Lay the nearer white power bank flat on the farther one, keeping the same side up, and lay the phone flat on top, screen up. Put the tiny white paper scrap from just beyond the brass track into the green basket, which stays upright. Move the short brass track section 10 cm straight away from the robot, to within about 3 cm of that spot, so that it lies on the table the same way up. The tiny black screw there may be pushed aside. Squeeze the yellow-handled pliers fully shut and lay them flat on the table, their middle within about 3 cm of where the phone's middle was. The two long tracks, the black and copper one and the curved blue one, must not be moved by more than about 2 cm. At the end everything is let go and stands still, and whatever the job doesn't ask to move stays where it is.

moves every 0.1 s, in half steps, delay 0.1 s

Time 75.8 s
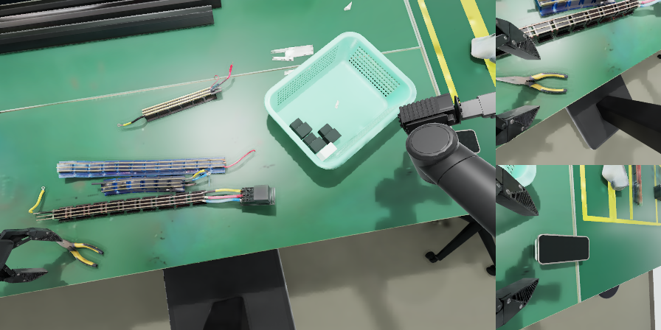C578 R629668302564577506509500400101e593579226 L372680225540591486467500405080e340582160

hold
hold
hold
hold
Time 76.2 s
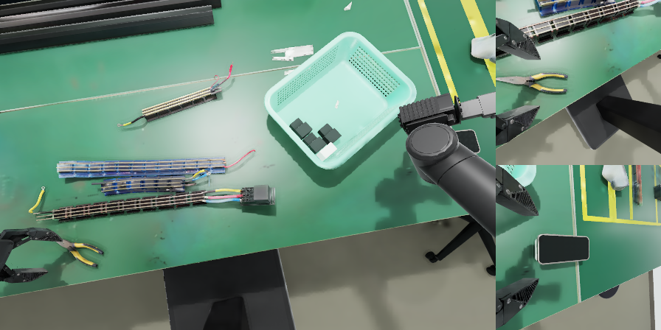C578 R629668302564577506509500400101e593579226 L372680225540591486467500405080e340582160

done
